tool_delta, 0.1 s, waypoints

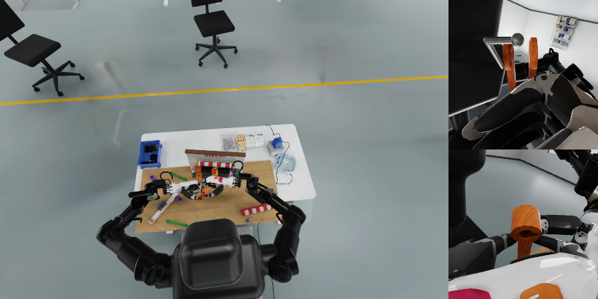R -105 988 294, -67 23 -71, -74 -25 62, 13, tips -24 126 187, -26 163 193, -32 130 140, -50 131 137, -69 135 136. L -106 1008 295, 82 -5 -57, 57 25 78, 31, tips 25 121 190, 26 172 195, 33 132 138, 50 134 137, 68 137 134. Camera 1314, 0 87 49, 100 0 0

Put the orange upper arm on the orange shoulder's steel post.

R500500500500499500487t500500500i500500500 L497500497500500501497t500501500i500499500
